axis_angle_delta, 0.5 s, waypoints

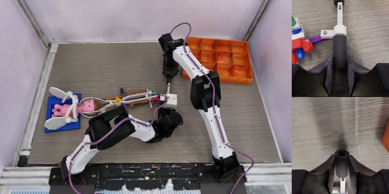R 490 -122 32, 27 -5 -96, -14 -99 1, 24. L 320 -100 23, 95 -13 -27, -14 -99 -1, 24. Camera -162 -9 962, 49 1 -87, -1 -100 -2

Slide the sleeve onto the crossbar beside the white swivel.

right position: -0.8 -0.1 -0.3; rotation: 0.17 0.92 -0.36 0.4; gripper: 1.9
left position: 0.1 -0.1 0.0; rotation: -0.87 -0.39 -0.31 0.4; gripper: 2.0
